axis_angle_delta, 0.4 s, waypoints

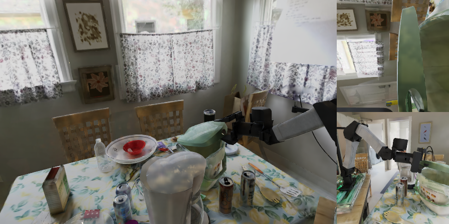R 535 -180 313, 98 -8 -16, -16 3 -99, 74. Camera 154 550 705, 63 -69 -35, -75 -66 -6

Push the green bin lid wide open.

position: 4.3 1.1 10.0; rotation: -0.23 -0.97 -0.07 4.2
